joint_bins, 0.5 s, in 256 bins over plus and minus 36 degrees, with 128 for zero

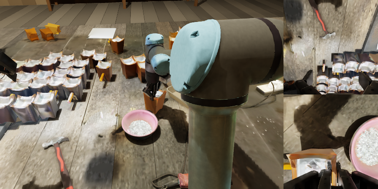R joints 92 -68 96 -119 -91 -39, 599 -145 110, 0 0 -100, -67 74 -1, 10. L joints 72 -126 112 -102 -83 -15, 375 357 415, 45 -1 -89, 1 100 0, 87. Camera -122 3 713, 78 -10 -62, -13 -99 0

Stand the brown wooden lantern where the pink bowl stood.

128 124 123 137 128 128 0 128 128 128 128 128 128 254
